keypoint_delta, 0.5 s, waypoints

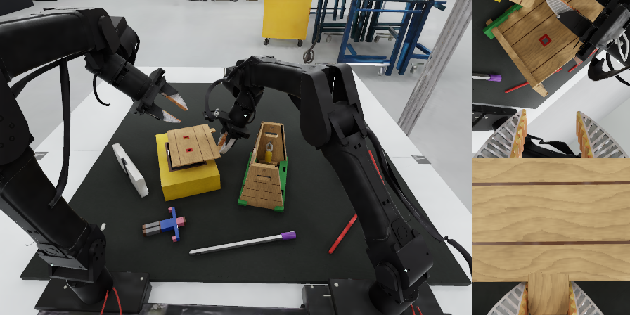R -41 460 585, -46 87 -17, -28 4 96, 19. L -130 300 508, 70 70 12, 41 -54 73, 28. Camera 563, 0 65 76, 100 0 0

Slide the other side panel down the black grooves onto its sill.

R557428441489499525499496487 L483451491512471517510486551
